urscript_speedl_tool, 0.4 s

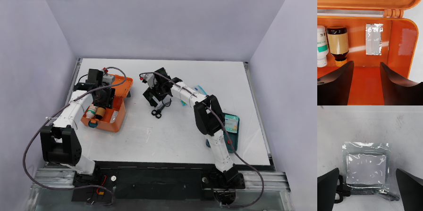R -16 934 606, -48 81 33, 56 0 83, 86. L -261 843 504, 11 90 43, 98 -2 -20, 39. Camera 978, 0 86 51, 100 0 0

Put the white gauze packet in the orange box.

speedl(in_tool([0.000, 0.000, 0.001, 0.00, -0.01, -0.01]), a=5) # right
rq_move(0) # right
speedl(in_tool([0.027, -0.001, -0.059, 0.00, -0.02, 0.01]), a=5) # left
rq_move(138) # left
